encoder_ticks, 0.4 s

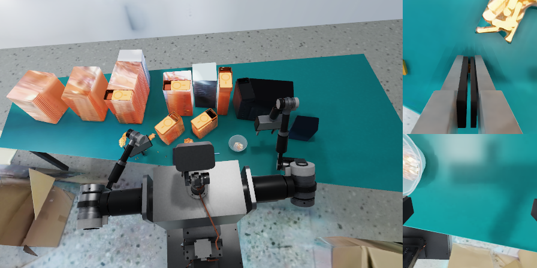R joints 128 -74 -83 -107 17 146 -2, 391 -411 205, -1 1 -100, 1 -100 -1, 82. L joints -96 -81 121 -111 -12 110 -62, 415 336 12, 1 0 -100, 45 -89 1, 1. Camera -191 -9 1401, 46 -3 -89, -9 -100 -2
3499,1203,1098,829,2237,3709,2029,82,961,1128,3426,779,1917,3305,1345,1

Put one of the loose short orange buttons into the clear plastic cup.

3496,1201,1098,825,2237,3710,2031,82,952,1125,3426,769,1916,3331,1342,0
